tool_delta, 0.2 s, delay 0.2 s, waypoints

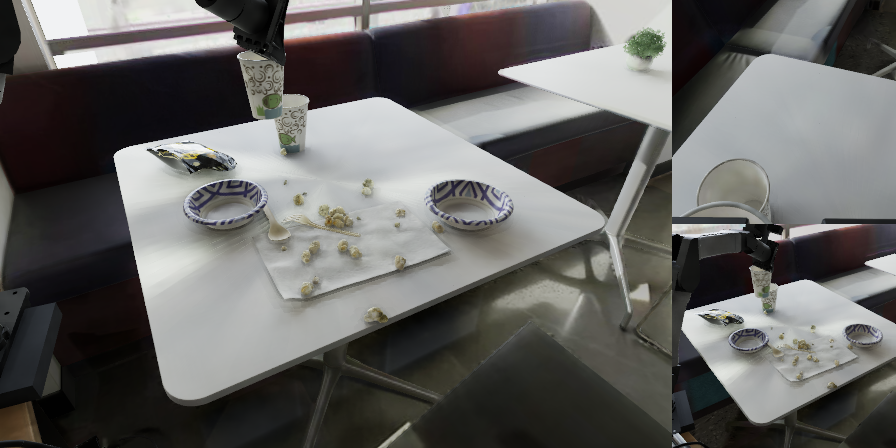R -107 210 812, 47 50 73, 80 11 -59, 5. Camera 443, -1 58 82, 100 2 0

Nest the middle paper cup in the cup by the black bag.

R514491500500503500498
